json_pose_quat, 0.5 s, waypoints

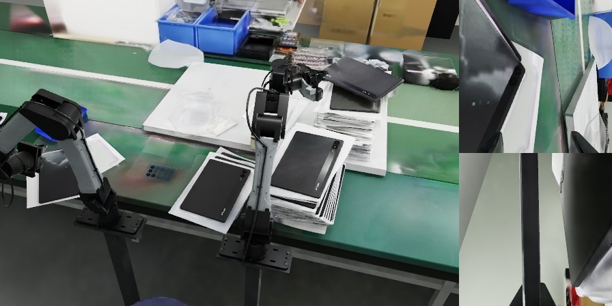R 591 -325 273, 54 -84 11, 7 -9 -99, 5. L 114 512 115, 90 9 -42, 43 -15 89, 39. Camera -739 -362 1007, 74 21 -64, 27 -96 0
{"right": {"position": [0.591, -0.325, 0.273], "rotation": [0.215, -0.183, 0.640, -0.714], "gripper": 0.005}, "left": {"position": [0.114, 0.512, 0.115], "rotation": [0.321, 0.622, 0.570, 0.432], "gripper": 0.039}}

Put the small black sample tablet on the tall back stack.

{"right": {"position": [0.588, -0.324, 0.247], "rotation": [0.211, -0.182, 0.642, -0.714], "gripper": 0.000}, "left": {"position": [-0.015, 0.459, 0.056], "rotation": [0.306, 0.494, 0.703, 0.411], "gripper": 0.034}}
